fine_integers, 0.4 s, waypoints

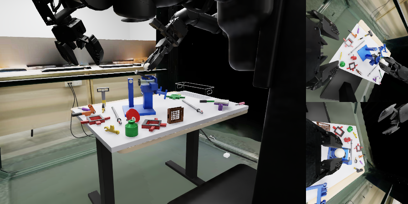R 405 157 217, 14 65 -75, 97 -26 -4, 38. L 298 472 247, 24 -45 -86, -84 -54 4, 82. Camera -407 690 313, 79 -55 -26, -57 -82 0
40488,15665,21684,-20478,-15513,-7421,3771,29835,47185,24742,24456,-13233,6360,8240

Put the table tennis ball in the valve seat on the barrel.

40752,15578,21151,-20522,-15519,-7432,0,29813,47178,24718,24451,-13240,6373,8240
